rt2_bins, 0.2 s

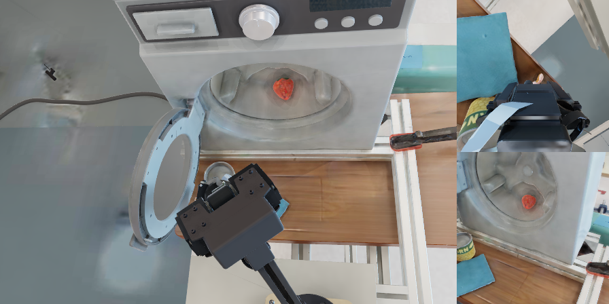R 186 195 29, -5 27 -96, -76 62 21, 41. Camera 0 -1 814, 38 21 -90, 10 -98 -18

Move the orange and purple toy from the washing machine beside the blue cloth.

0 128 125 133 128 128 128 21
